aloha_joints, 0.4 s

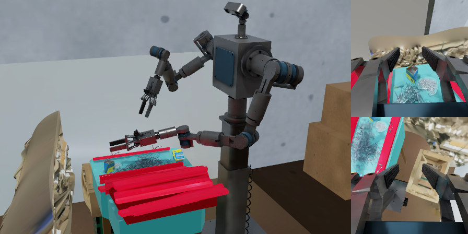R joints 141 -66 -110 -111 43 121 22, 453 -261 173, 41 11 -90, 26 -97 0, 59. L joints -103 -98 146 -68 77 44 -91, 698 51 141, 97 -17 -19, -17 -98 0, 56. Camera 982 1739 908, -32 -88 -34, -94 34 0
[-1.793, -1.706, 2.545, -1.186, 1.343, 0.776, -1.587, 0.60, 2.455, -1.154, -1.918, -1.937, 0.750, 2.112, 0.377, 0.63]

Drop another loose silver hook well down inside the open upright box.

[-1.688, -1.616, 2.589, -1.494, 1.220, 0.862, -1.372, 0.64, 2.455, -1.154, -1.918, -1.937, 0.750, 2.112, 0.377, 0.64]
